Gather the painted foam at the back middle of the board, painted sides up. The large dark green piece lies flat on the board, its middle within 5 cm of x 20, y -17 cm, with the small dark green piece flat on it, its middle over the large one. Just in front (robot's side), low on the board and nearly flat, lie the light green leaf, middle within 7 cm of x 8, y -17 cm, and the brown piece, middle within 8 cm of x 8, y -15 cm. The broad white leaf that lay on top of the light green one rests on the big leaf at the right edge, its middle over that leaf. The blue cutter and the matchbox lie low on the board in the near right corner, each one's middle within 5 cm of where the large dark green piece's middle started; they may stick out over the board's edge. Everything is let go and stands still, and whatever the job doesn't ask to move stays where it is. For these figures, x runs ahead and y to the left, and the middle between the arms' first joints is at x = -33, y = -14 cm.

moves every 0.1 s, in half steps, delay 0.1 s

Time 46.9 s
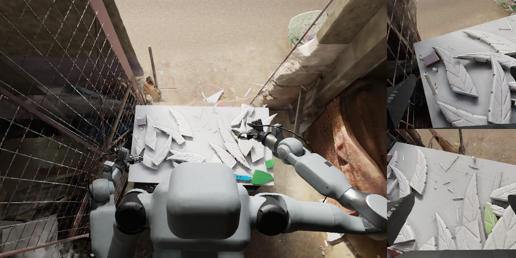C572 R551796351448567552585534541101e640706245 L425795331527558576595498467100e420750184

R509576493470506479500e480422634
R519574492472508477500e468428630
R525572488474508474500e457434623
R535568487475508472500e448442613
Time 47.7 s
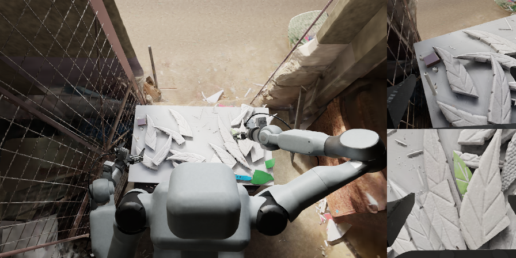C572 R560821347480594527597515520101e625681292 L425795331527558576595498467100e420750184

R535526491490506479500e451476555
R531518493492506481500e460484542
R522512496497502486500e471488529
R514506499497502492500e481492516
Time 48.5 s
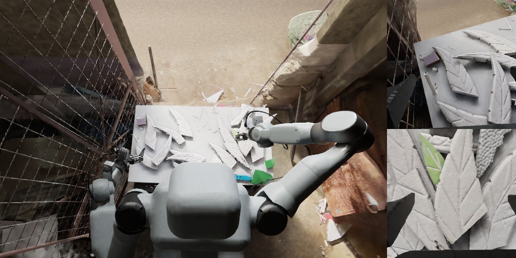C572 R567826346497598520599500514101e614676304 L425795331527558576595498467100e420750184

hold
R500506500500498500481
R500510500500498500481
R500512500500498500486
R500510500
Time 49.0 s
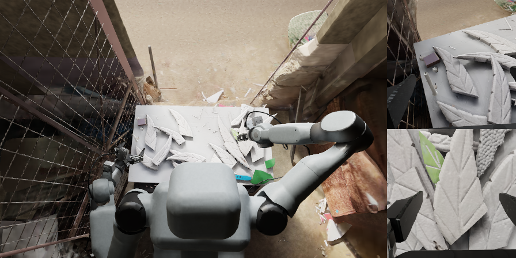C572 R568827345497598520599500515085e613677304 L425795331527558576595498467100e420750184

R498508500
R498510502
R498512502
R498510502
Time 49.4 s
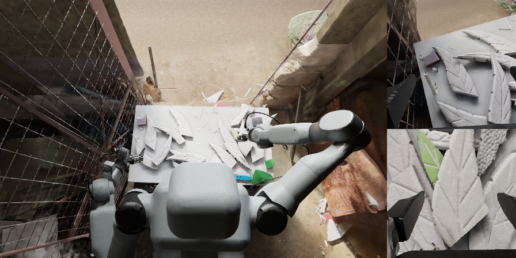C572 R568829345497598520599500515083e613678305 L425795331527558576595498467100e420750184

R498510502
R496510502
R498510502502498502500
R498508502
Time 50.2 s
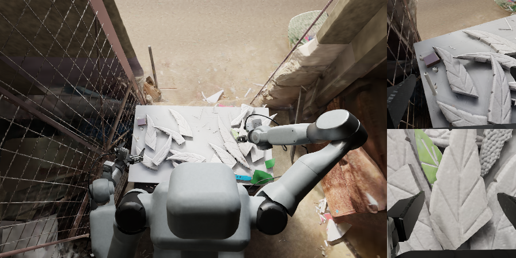C572 R568834345496598521599500516083e613681307 L425795331527558576595498467100e420750184

R496510502
R498510502
R498510502
R498510502
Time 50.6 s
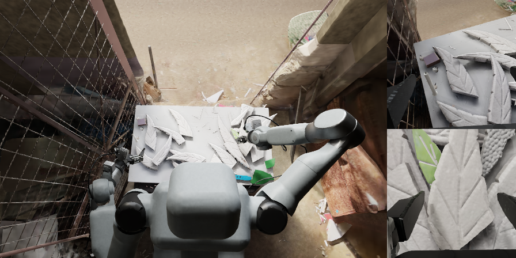C572 R568836345496598520599500516083e612683308 L425795331527558576595498467100e420750184

R496510504
R496510502
R496506502
R498506502
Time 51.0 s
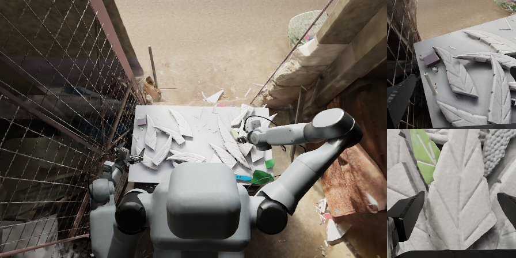C572 R568838345496598520599500516083e612684310 L425795331527558576595498467100e420750184

R498508504
R496506504
R496508502
R496510502
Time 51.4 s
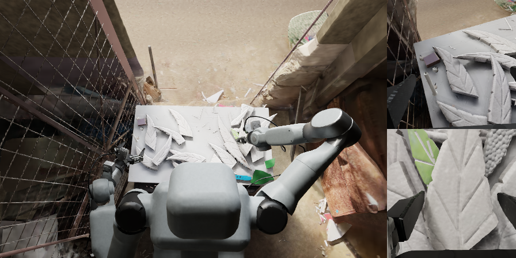C572 R568839345496598520599500516083e611686310 L425795331527558576595498467100e420750184

R498506502
R496502504
R496498504
R496498502
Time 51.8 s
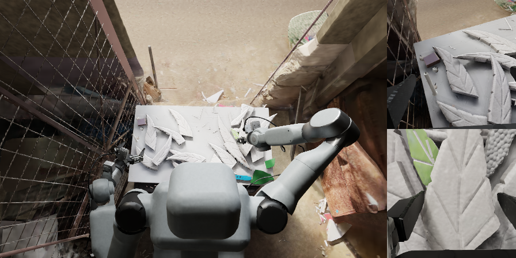C572 R568841345496598520599500516083e611687311 L425795331527558576595498467100e420750184

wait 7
R500500500500498500495
R500500500500498500495
R502502500500500500490
R504502498500500498490
R504502498500500498490
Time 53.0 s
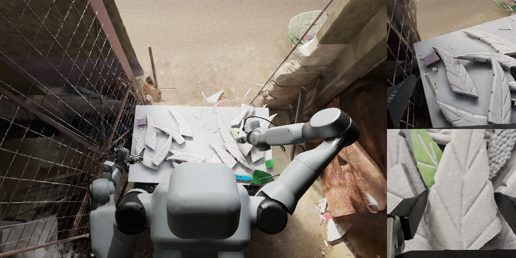C572 R567840345496598521598501517075e611686311 L425795331527558576595498467100e420750184

R502502498500500500490
R502502498500502500490
R504502496498502500490
R504502496498500500495
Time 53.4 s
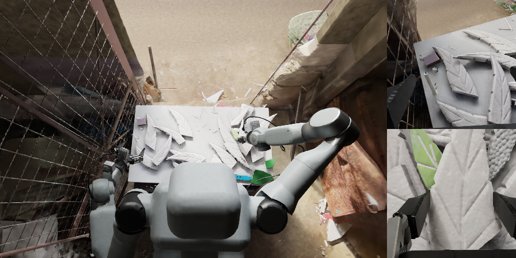C572 R567840346496598521598500517069e611686311 L425795331527558576595498467100e420750184

R504502498498500500495
R506502499500502498495
R506502497500502498505
R502502498
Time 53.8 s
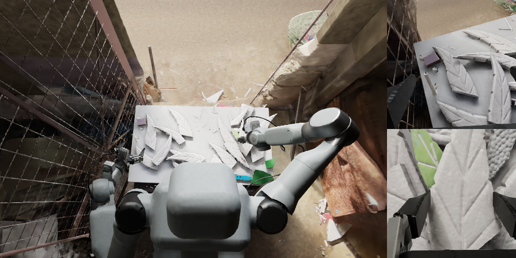C572 R568840345496598521598500517068e611686311 L425795331527558576595498467100e420750184

R502502496
R502502496
R502502496
R502502498
R502502498
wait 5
R506470499
R510440499
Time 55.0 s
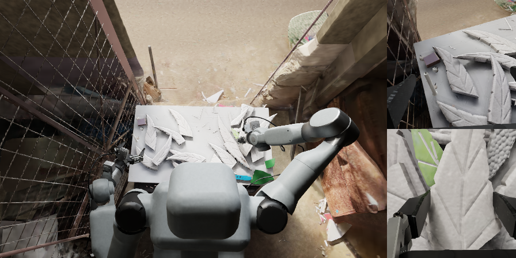C572 R568840345496598520599500517069e611686310 L425795331527558576595498467100e420750184

R530442503502516500500
R550462499500530500500
R566484498500536500500
R572494501500538500500
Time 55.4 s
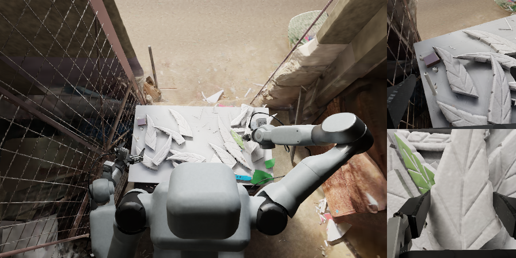C572 R575831345499598521600500503068e616680303 L425795331527558576595498467100e420750184

R548500502500524500500
R547504504502524500500
R551510503502530500500
R544510500500524500500
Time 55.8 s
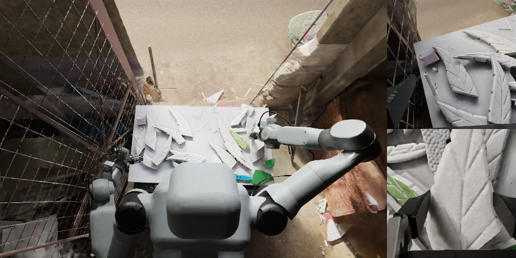C572 R585831345503598521599500483068e621680298 L425795331527558576595498467100e420750184

R522520500500510500500
R512530499
R508532499
R506526501e506524503
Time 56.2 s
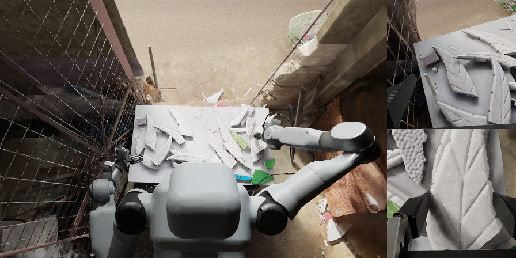C572 R590835345505598520597500475068e622684297 L425795331527558576595498467100e420750184

R504520504502502500500e508522499
R504516502
R502512502
R502512502
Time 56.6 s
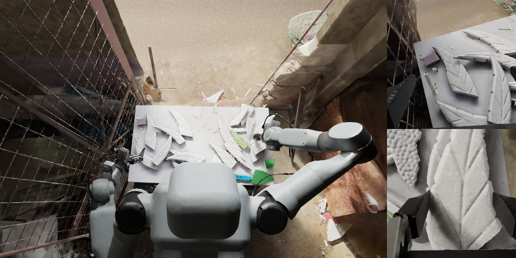C572 R590839345505598520597500474068e623687298 L425795331527558576595498467100e420750184

R502512502
R502512502
R502508504
R500504504
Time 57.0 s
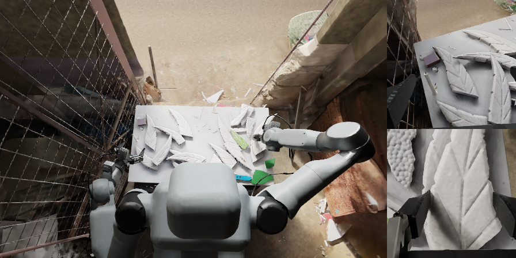C572 R591842345505598520597500474069e622689299 L425795331527558576595498467100e420750184

hold
hold
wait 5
R500500500500502500514
R500500500500502500512
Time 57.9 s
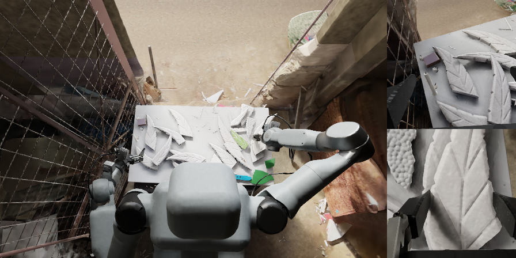C572 R591842345505598521597500474070e622689299 L425795331527558576595498467100e420750184

R500500498498500500509
hold
hold
hold
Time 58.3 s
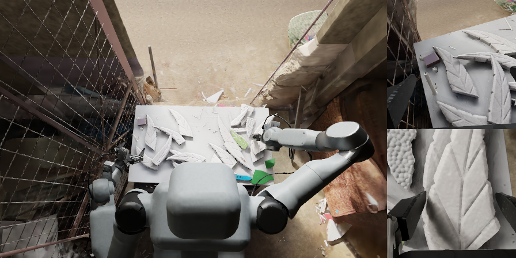C572 R591842345505598520597500474080e622689299 L425795331527558576595498467100e420750184

hold
R500468498
R500436496
R496440482502490500500
R495460466500478500500
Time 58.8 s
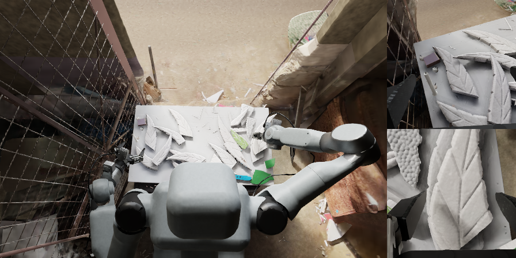C572 R591834345505598521597500476080e624685295 L425795331527558576595498467100e420750184

R494484454498468500500
R494492460500464500500
R496500452498462500500
R495502450498462500500
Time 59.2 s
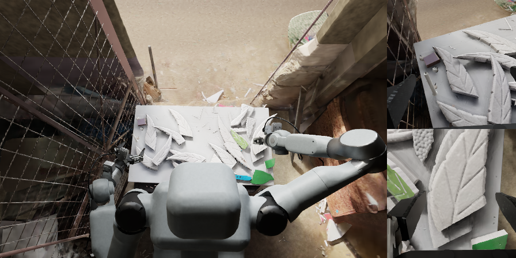C572 R589830339500598522600500500080e626679289 L425795331527558576595498467100e420750184

R495502448498464500500
R495502446498464500500
R495502448498462500500
R495502448498462500500
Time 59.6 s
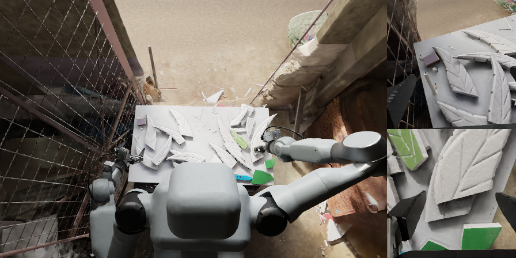C572 R588830330494598521596500528080e626676287 L425795331527558576595498467100e420750184

R494500452498462500500
R493502450498462500500
R496502454500462500500
R496504454500462498500
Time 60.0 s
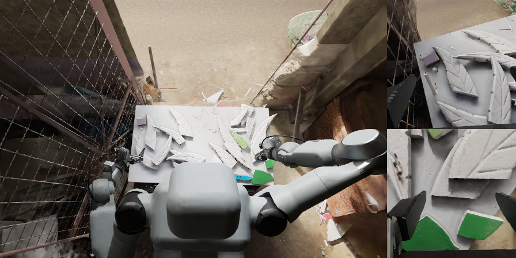C572 R586830321488598518584500554080e623672288 L425795331527558576595498467100e420750184

R496504458498462498500
R494506458498462500500
R495510450498462500500
R494512440498464500500
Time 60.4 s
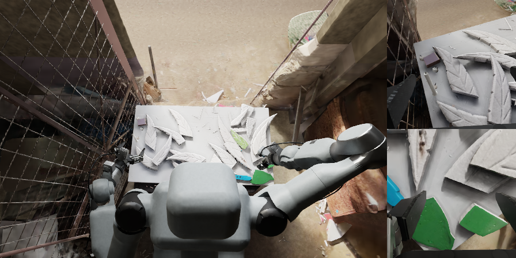C572 R585831314484598514565499576080e620670291 L425795331527558576595498467100e420750184

R490514439498464500500
R493516442498464500500
R494510462498478500500
R497510468498480500500
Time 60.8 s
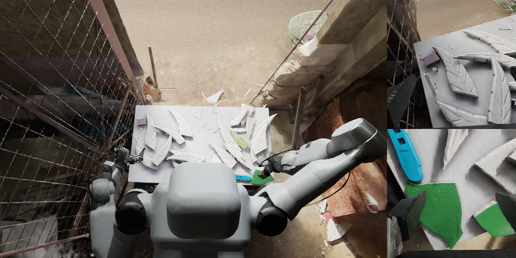C572 R583834304481598509544500590080e618671296 L425795331527558576595498467100e420750184

R495512468500476500500
R497512466498478500500
R498508476498488500500
R498506482500490500500
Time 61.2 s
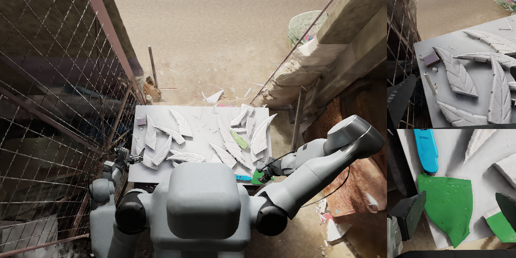C572 R582835299480598506530500595080e616673299 L425795331527558576595498467100e420750184

R498506482500488500500
R496506480498488500500
R496506482498490500500
R497504486500490500500
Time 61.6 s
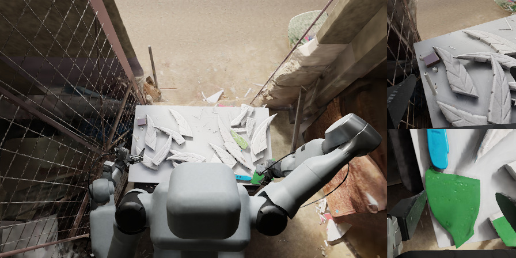C572 R582837296480598504522500597080e615674301 L425795331527558576595498467100e420750184

R497504488500490500500
R497504486500490500500
R497504488500494500500
R497502492
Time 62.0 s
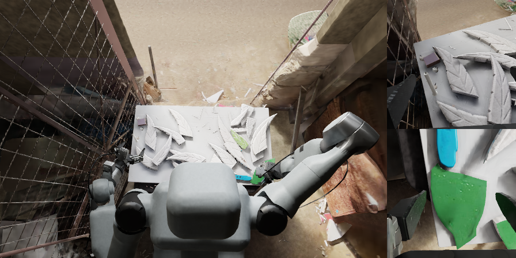C572 R582837294480598503516500599080e614675302 L425795331527558576595498467100e420750184

R498500496
hold
hold
R500504498500500502512
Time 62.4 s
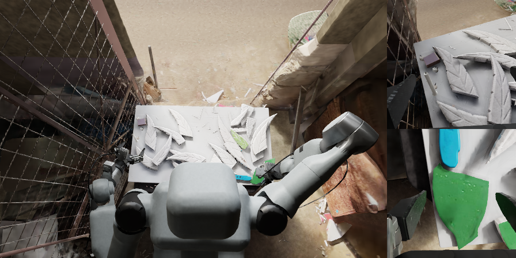C572 R582837293480598503515500599080e614675302 L425795331527558576595498467100e420750184

R500510500500500502512
R502512500500500500508
R500512502
R502512502
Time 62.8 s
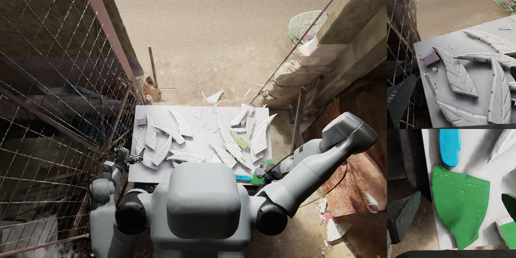C572 R582839293479598503515500599091e615676303 L425795331527558576595498467100e420750184

R502514502
R502514500
R502512500
R502512500
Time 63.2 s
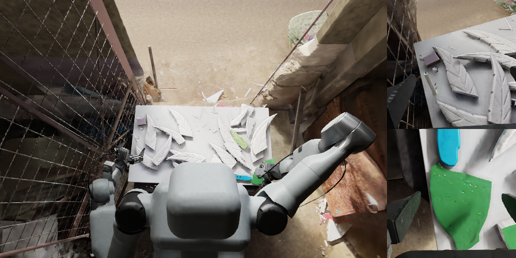C572 R582841294479598503515500599091e615679304 L425795331527558576595498467100e420750184

R502512502
R502514500
R500514500
R500512500
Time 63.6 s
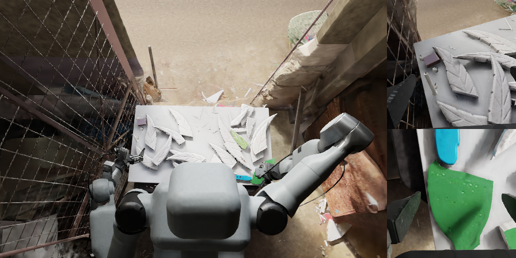C572 R583844294479598503515500599091e616681304 L425795331527558576595498467100e420750184

R500512500
R502514500
R500514500
R500510500
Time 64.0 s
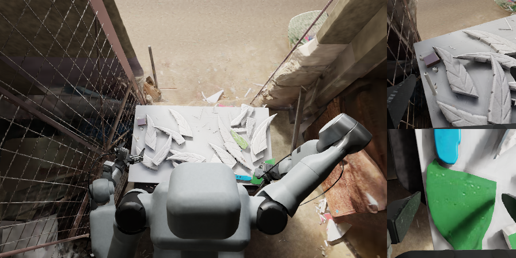C572 R583846294479598503515500599091e616684305 L425795331527558576595498467100e420750184

R500506500
R502506500
R502506500
R500506500
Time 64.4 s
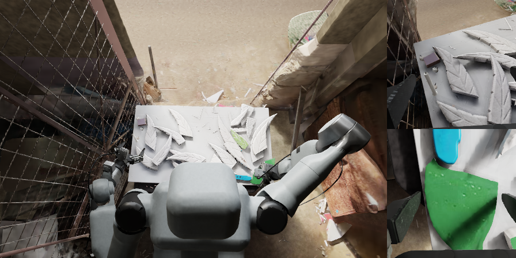C572 R583847294479598503515500599091e616685305 L425795331527558576595498467100e420750184

R500506500
R500508500
R500508500
R500506500
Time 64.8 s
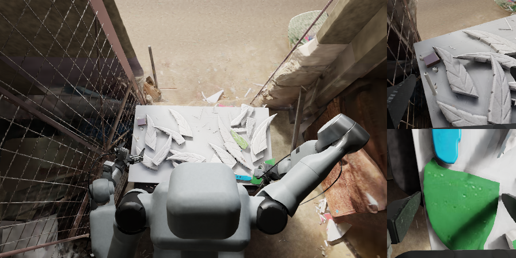C572 R583848294479598503515500599091e616686305 L425795331527558576595498467100e420750184

R500500500
hold
R500498500
hold
hold
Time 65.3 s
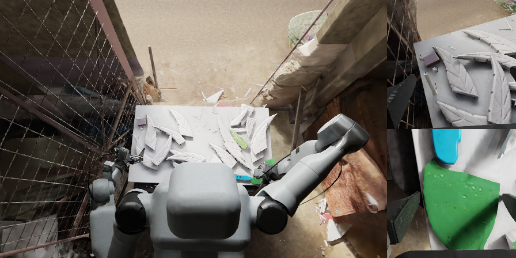C572 R582848294479598503515500599092e616686305 L425795331527558576595498467100e420750184

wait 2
R504496498500500500495
R504490498500500500495
R500492498500500500492
R498496498498500502492
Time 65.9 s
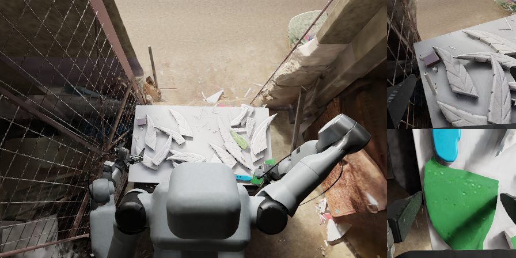C572 R583847294480598503515500599087e616685305 L425795331527558576595498467100e420750184

R498500498498500502492
R502500502500500500492
R500500502500500500492
R500500500500500500492
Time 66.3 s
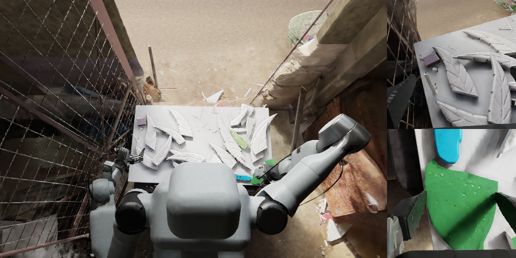C572 R583847293479598503515501599078e616685305 L425795331527558576595498467100e420750184

R500500500500500500492
R500500500500500500495
R500472502500500500495
R500444502500500500506
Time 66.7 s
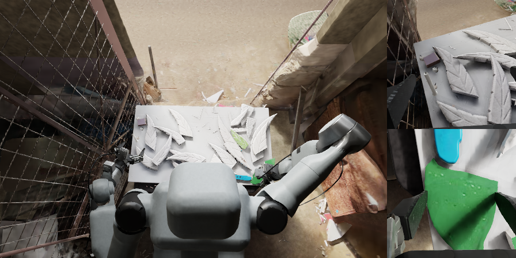C572 R583846293479598503515501599077e616683305 L425795331527558576595498467100e420750184

R480428522
R462426542500498500500
R451452557
R447482561502496500500
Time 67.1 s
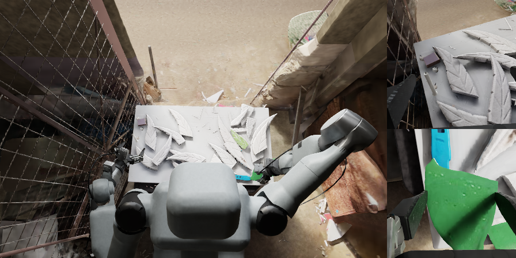C572 R579834299480598502515501599077e611671304 L425795331527558576595498467100e420750184

R447496559
R447498559500494502500
R449498559
R451500561
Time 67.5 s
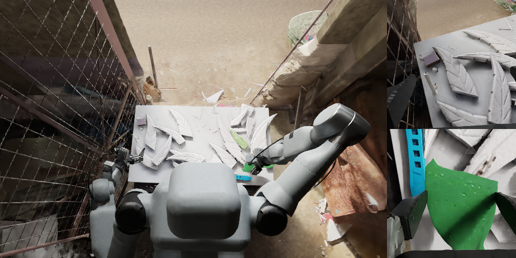C572 R569832310479598502513501599077e605670308 L425795331527558576595498467100e420750184

R449500561502496500500
R449498561
R447498559
R449500559500496502500
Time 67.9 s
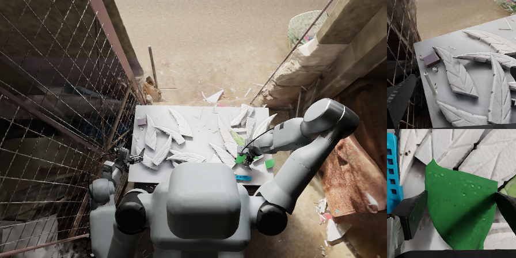C572 R559832321480598502512501599077e600671313 L425795331527558576595498467100e420750184

R449500559
R452498563502496500500
R449498561
R447500561
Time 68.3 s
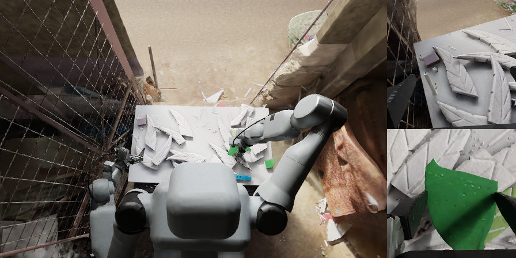C572 R550831332479598501510501600077e593672318 L425795331527558576595498467100e420750184

R449500561500496500500
R449500561
R448500563502496502500
R447502561
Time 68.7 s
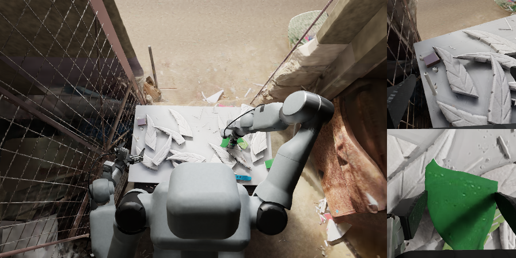C572 R540831344479598501508501600077e586674323 L425795331527558576595498467100e420750184

R449502561
R449502561500496500500
R449502561e486532517
R448502563e491536515
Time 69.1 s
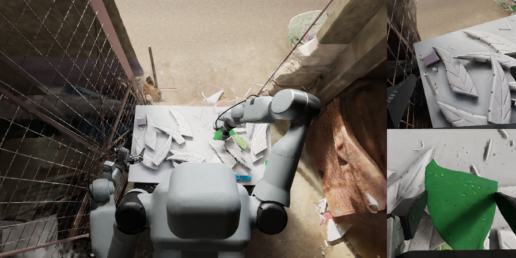C572 R531832355480598500505501600077e579678327 L425795331527558576595498467100e420750184

R445500561502498502500
R445500561
R445500561e477538516
R448502563500498502500e483544516
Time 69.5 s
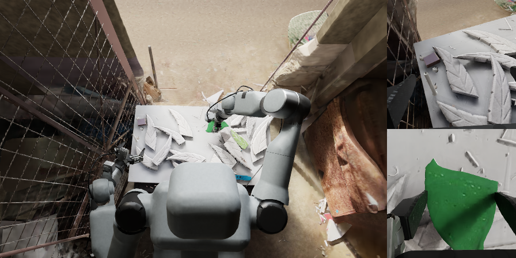C572 R521832366480598500504501600077e574684330 L425795331527558576595498467100e420750184

R445502561
R450508563502498500500
R449516559502496500500
R455518552e481560512
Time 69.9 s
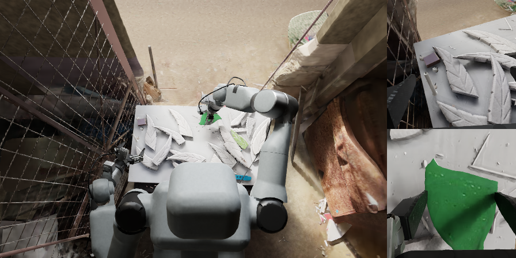C572 R512833378480598500502501600077e568692333 L425795331527558576595498467100e420750184

R473512535e507552505
R484520518
R491530507
R492534501
